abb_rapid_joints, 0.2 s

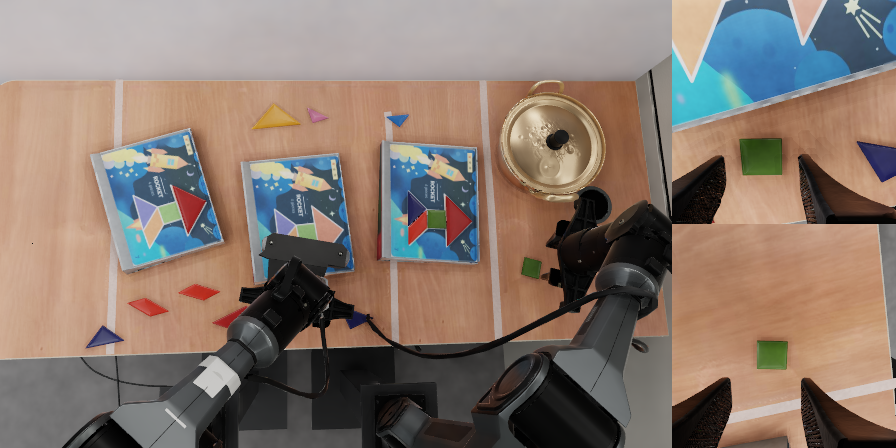R joints -44 103 -71 0 66 60, 243 -377 77, -2 1 -100, -97 23 2, 44. L joints -42 88 -42 0 51 -33, 176 7 24, -2 1 -100, -15 -99 0, 48. Camera 146 5 853, 19 -7 -98, 1 -100 7
T_ROB_R: MoveAbsJ [-44.2,102.9,-71.1,-0.3,65.7,60.3], vmax, fine, tool0;
T_ROB_R: g_MoveTo 43.8;
T_ROB_L: MoveAbsJ [-41.9,87.9,-42.3,0.4,50.6,-32.7], vmax, fine, tool0;
T_ROB_L: g_MoveTo 48.2;

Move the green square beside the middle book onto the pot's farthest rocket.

T_ROB_R: g_MoveTo 44.6;
T_ROB_L: MoveAbsJ [-41.8,88.2,-42.4,1.2,50.6,-32.6], vmax, fine, tool0;
T_ROB_L: g_MoveTo 47.2;
